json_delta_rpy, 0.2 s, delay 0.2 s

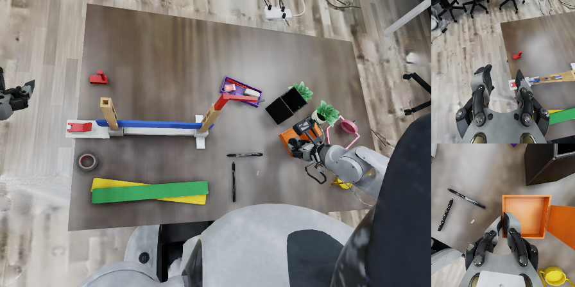R 333 -293 89, 43 30 -85, 47 -88 -7, 3. L 434 490 270, 82 -16 -56, -19 -98 0, 47. Camera 141 208 875, 24 -26 -94, -6 -96 26

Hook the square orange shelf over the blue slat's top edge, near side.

{"right": {"position": {"x": -11.0, "y": 15.5, "z": 4.5}, "rotation": {"roll": 0.8, "pitch": -0.3, "yaw": 2.5}, "grip": 0.00}}
